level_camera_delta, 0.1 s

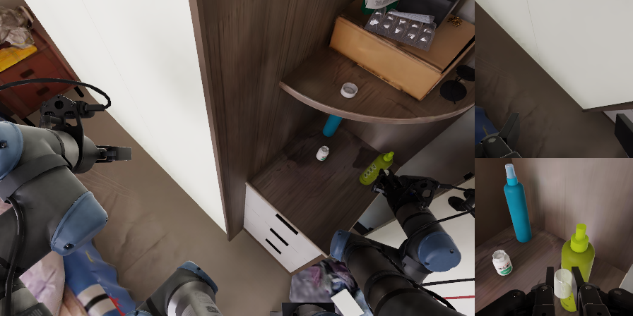R 449 783 353, 7 51 86, 100 1 -9, 18. L -300 570 305, 2 89 46, 100 -2 1, 88. Camera 985, 0 89 46, 100 0 0

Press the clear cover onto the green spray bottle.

R516468508501505499482
